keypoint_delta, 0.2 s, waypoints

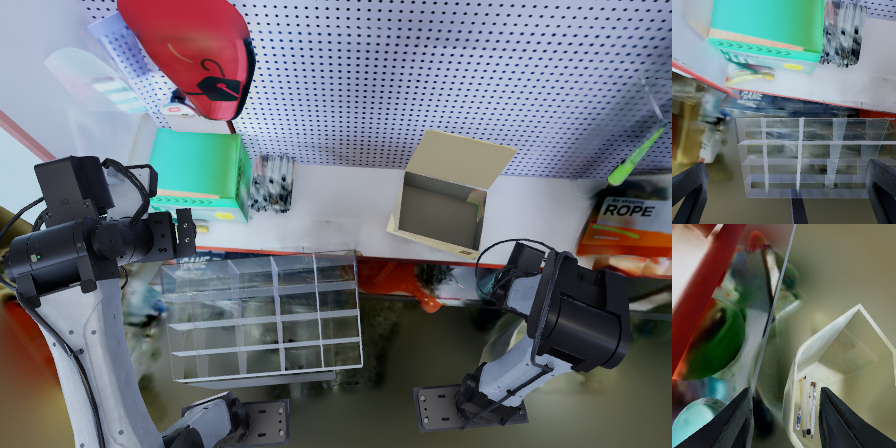R 463 918 222, 77 64 5, 12 -7 -99, 42. L -286 581 249, -4 88 47, 99 -1 10, 98. Camera 1300, -2 91 41, 100 2 0

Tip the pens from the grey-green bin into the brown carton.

R509521496499504501494507491
